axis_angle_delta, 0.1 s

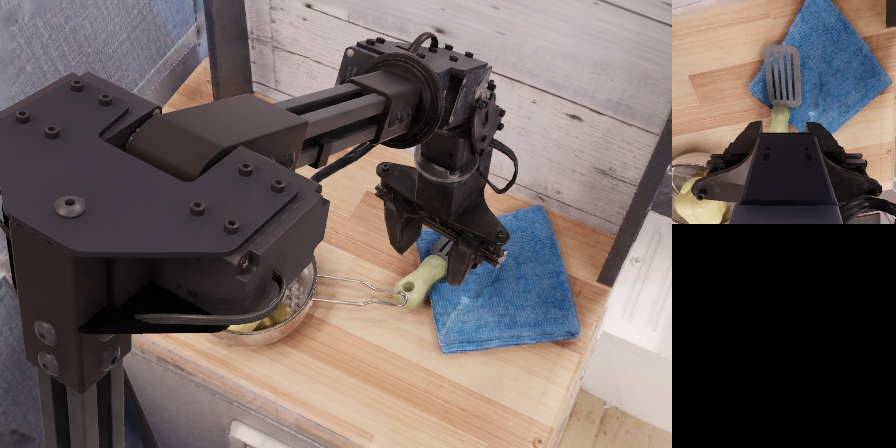R 321 -33 52, -2 -3 -100, -20 -98 4, 37. Camera -26 -140 586, 51 27 -82, 47 -88 0

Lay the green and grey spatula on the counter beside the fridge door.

position: 0.3 0.2 -0.5; rotation: 0.33 -0.22 -0.92 2.8; gripper: 3.6
